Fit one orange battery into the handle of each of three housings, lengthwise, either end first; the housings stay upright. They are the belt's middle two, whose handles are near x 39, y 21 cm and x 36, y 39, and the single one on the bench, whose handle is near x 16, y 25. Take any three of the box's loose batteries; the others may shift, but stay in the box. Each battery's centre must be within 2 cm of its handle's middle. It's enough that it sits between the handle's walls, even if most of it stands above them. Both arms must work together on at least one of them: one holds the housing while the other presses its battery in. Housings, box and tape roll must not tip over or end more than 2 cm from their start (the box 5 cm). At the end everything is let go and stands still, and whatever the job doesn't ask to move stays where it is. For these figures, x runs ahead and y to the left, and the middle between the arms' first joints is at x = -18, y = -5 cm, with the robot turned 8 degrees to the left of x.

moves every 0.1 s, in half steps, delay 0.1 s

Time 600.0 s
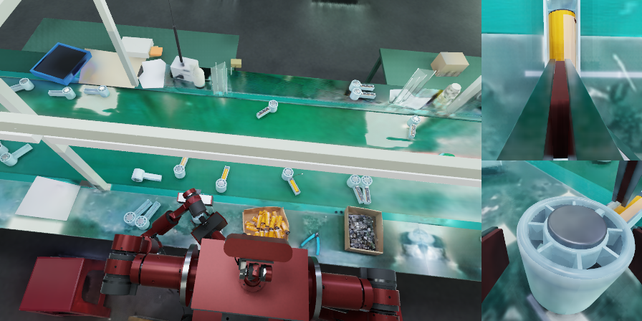C562 R455839353443550565575500566076e555807250 L456835370501598521600501491020e410816321

R534472462500500500511 L502430502500500500540
R545462447500500500510 L502450502500502498540
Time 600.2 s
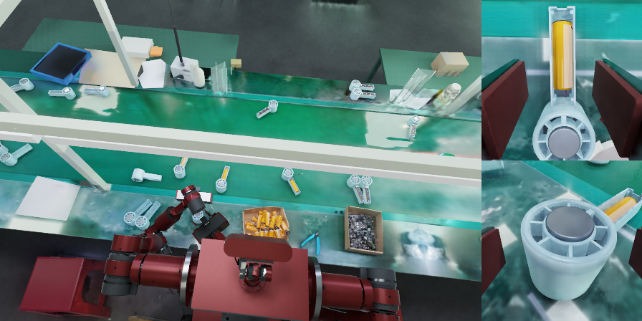C562 R458837350443550565575500566081e556808247 L456828370501598521600501491048e413814324

R536472456500500500506 L500476502500502500536
R527480471 L500494502500500500516
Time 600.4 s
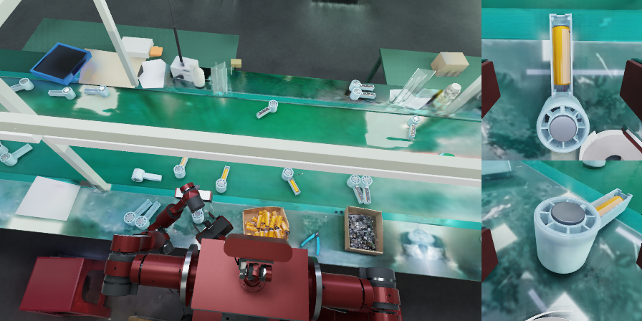C562 R462833345443550565575499566088e559808241 L456824370502598521600500490082e415813327

R514492484
R502500496
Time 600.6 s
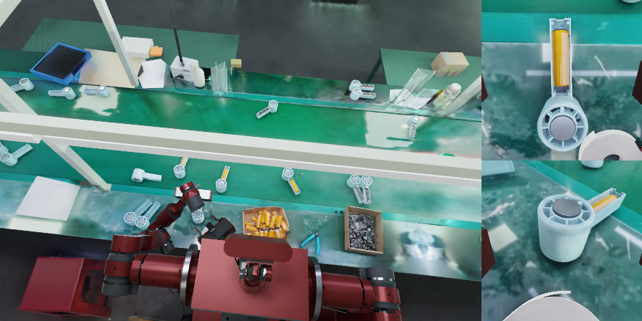C562 R464831343443549565575499566091e560809238 L456823370502598521600500490092e416813327

hold
hold
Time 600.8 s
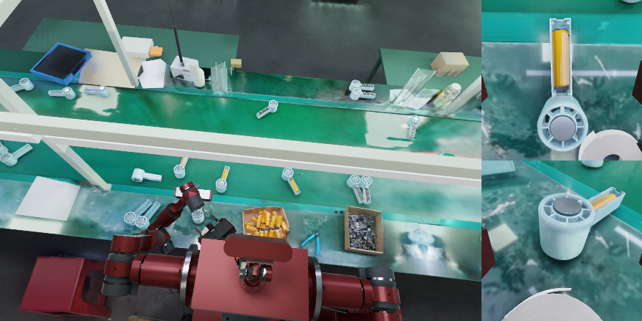C562 R465831342443550565575499566091e560809237 L456823370502598521600500490092e416813327

hold
hold
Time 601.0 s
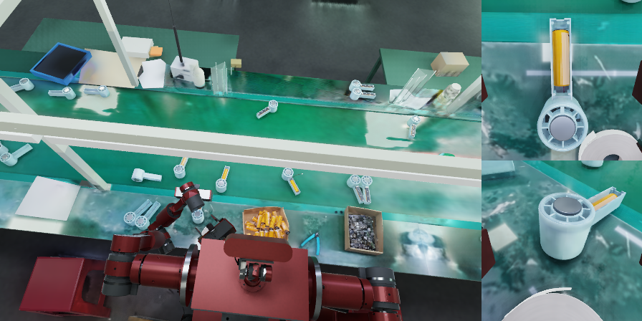C562 R465831342443550565575499566091e560809237 L456823370502598521600500490092e416813327

hold
hold
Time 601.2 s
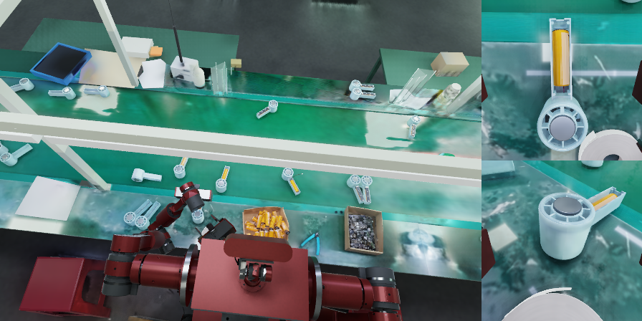C562 R465831342443550565575499566091e560809237 L456823370502598521600500490092e416813327

hold
hold
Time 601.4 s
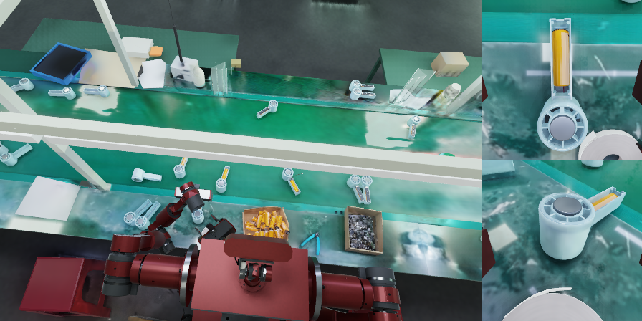C562 R465831342443550565575499566091e560809237 L456823370502598521600500490092e416813327

hold
hold
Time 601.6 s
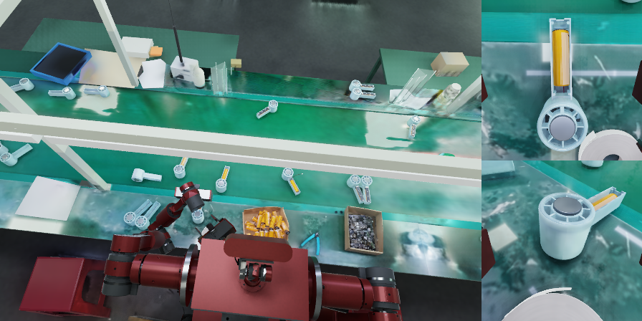C562 R465831342443550565575499566091e560809237 L456823370502598521600500490092e416813327

hold
hold
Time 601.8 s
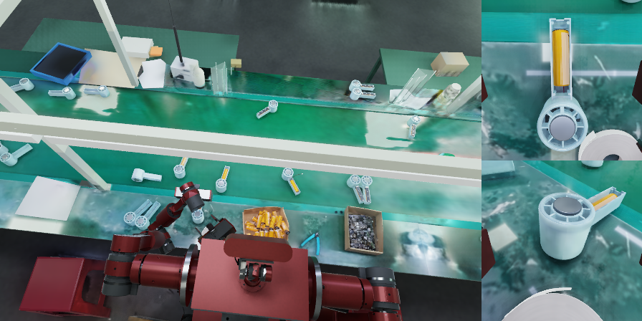C562 R465831342443550565575499566091e560809237 L456823370502598521600500490092e416813327

hold
hold
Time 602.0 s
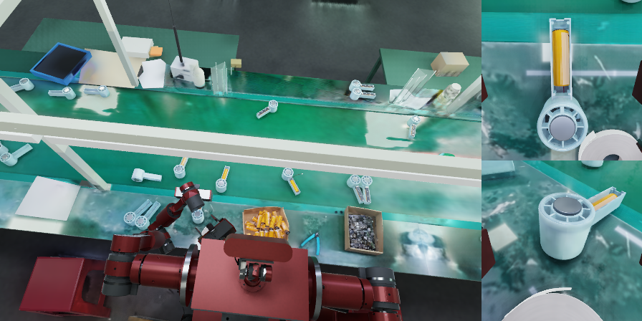C562 R465831342443550565575499566091e560809237 L456823370502598521600500490092e416813327

done
